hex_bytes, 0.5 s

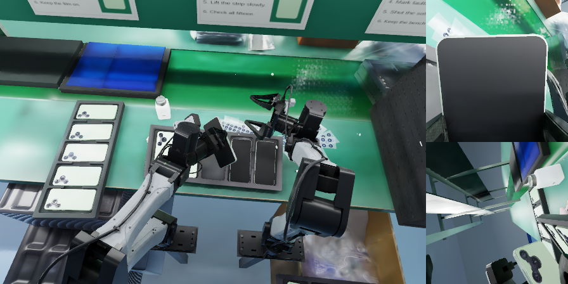R 131 613 478, -86 5 50, -6 98 -21, 98. L 18 667 408, 54 49 69, 65 -76 3, 70. Camera 832, 1 86 51, 100 -1 0

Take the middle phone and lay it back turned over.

8008008008008008000046F7721803ACB7CFB95628
